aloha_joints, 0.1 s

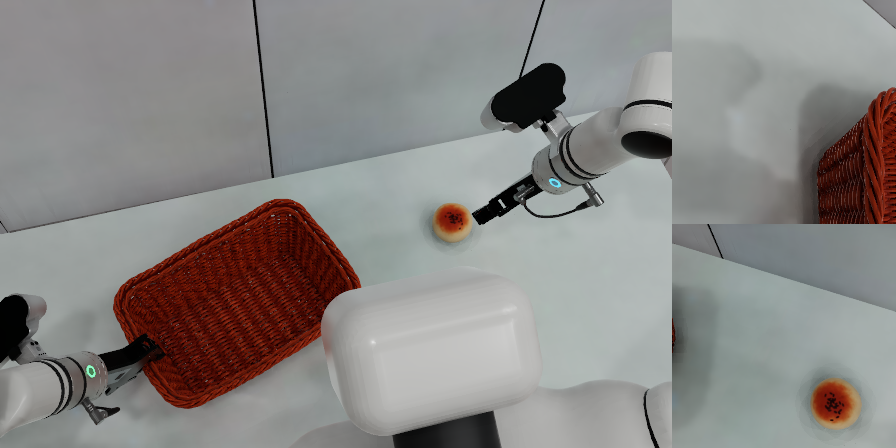R joints 55 53 -158 -100 76 39 35, 394 -242 164, 34 15 -93, 41 -91 0, 62. L joints -32 -58 171 96 -8 -3 -133, 325 240 73, 40 -39 -83, 30 -80 52, 14. Camera -82 93 1012, 50 -12 -86, -23 -97 0
[-0.554, -1.009, 2.977, 1.675, -0.133, -0.057, -2.323, 0.22, 0.962, 0.929, -2.752, -1.746, 1.321, 0.680, 0.610, 1.00]

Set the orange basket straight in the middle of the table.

[-0.560, -1.010, 2.980, 1.675, -0.136, -0.060, -2.324, 0.00, 0.962, 0.929, -2.752, -1.746, 1.321, 0.680, 0.610, 1.00]
